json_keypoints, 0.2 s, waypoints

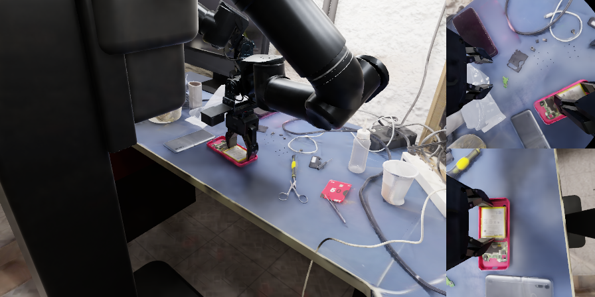R 249 -53 9, 0 0 -100, 12 99 0, 72. L 422 100 57, -1 0 -100, -82 57 0, 53. Camera -393 -602 516, 62 60 -51, 70 -72 0
{"right": {"points": [249.4, -52.6, 129.4, 243.9, -98.8, 9.6, 254.9, -7.6, 9.1]}, "left": {"points": [422.5, 100.5, 177.5, 392.0, 121.0, 57.6, 451.8, 79.2, 57.4]}}

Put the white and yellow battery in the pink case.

{"right": {"points": [249.8, -43.2, 128.2, 244.5, -86.5, 8.4, 254.8, -1.1, 7.9]}, "left": {"points": [422.4, 100.5, 177.3, 391.9, 121.0, 57.4, 451.6, 79.2, 57.3]}}
